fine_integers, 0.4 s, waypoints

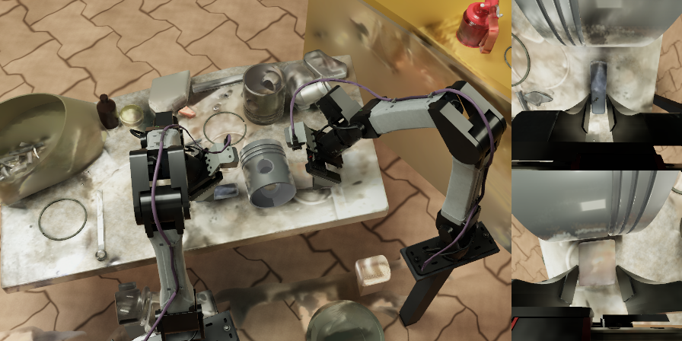R 293 -97 32, 14 60 -79, 97 -24 -1, 78. L 330 153 25, -11 -62 -77, -99 14 3, 31. Camera -417 322 1273, 51 -20 -84, -35 -94 1
29273,-9738,3178,-20806,-16184,-7075,7786,33007,15323,2483,16814,-19138,5657,3058

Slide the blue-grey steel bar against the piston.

29159,-9559,3407,-20628,-16238,-7028,5976,33038,15360,2737,16824,-19132,5798,1469
